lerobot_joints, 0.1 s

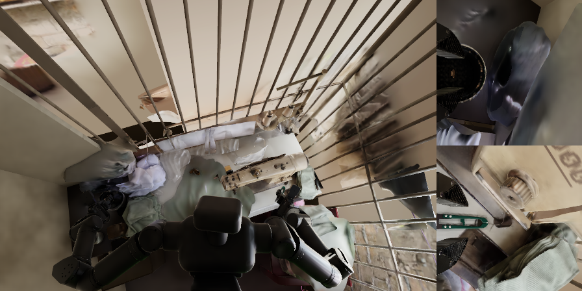R joints 51 -52 -5 -121 -80 11 -44, 239 -431 74, 46 -25 -85, -48 -88 0, 43. L joints 74 53 43 -98 90 20 14, 168 685 129, 42 33 -85, 61 -79 0, 41. Camera 42 9 1454, 35 -1 -94, 2 -100 1
{"right_j1.pos": 51.2, "right_j2.pos": -51.8, "right_j3.pos": -5.3, "right_j4.pos": -120.5, "right_j5.pos": -80.3, "right_j6.pos": 10.6, "right_j7.pos": -43.9, "right_grip.pos": 41, "left_j1.pos": 74.0, "left_j2.pos": 52.7, "left_j3.pos": 43.5, "left_j4.pos": -97.9, "left_j5.pos": 89.8, "left_j6.pos": 20.2, "left_j7.pos": 13.9, "left_grip.pos": 39}

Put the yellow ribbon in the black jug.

{"right_j1.pos": 51.2, "right_j2.pos": -51.8, "right_j3.pos": -5.3, "right_j4.pos": -120.5, "right_j5.pos": -80.3, "right_j6.pos": 10.6, "right_j7.pos": -43.9, "right_grip.pos": 42, "left_j1.pos": 79.9, "left_j2.pos": 47.7, "left_j3.pos": 50.5, "left_j4.pos": -106.2, "left_j5.pos": 90.6, "left_j6.pos": 22.9, "left_j7.pos": 16.1, "left_grip.pos": 40}
